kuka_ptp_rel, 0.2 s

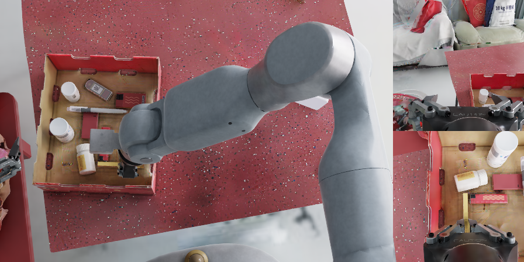R joints 27 87 -101 88 96 -32 8, 370 120 39, 6 26 -97, 98 -21 0, 8. L joints 101 -41 -54 -126 -52 32 1, 425 334 242, 80 -20 -56, -24 -97 0, 101. Camera 110 0 1279, 24 -4 -97, -18 -98 0

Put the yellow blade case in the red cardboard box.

R: PTP_REL {A1 -1.14, A2 0.42, A3 -0.58, A4 -1.29, A5 -0.67, A6 0.59, A7 -0.33}
R: GRIP(0.0)
